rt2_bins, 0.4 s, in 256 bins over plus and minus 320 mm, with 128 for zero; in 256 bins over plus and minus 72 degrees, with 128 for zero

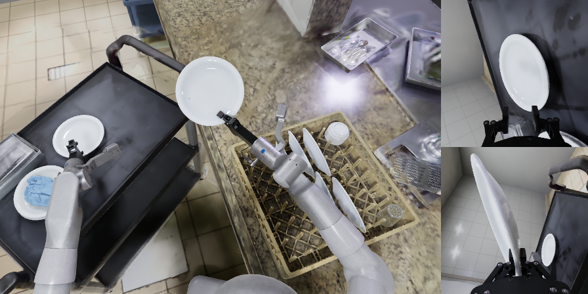R 576 160 346, 52 85 4, 25 -11 -96, 7. L 457 662 158, 65 52 -56, -43 -35 -83, 33. Camera 92 61 1041, 48 10 -87, 21 -98 0

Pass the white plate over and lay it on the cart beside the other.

0 128 128 128 128 128 128 255 128 128 128 128 128 128 134
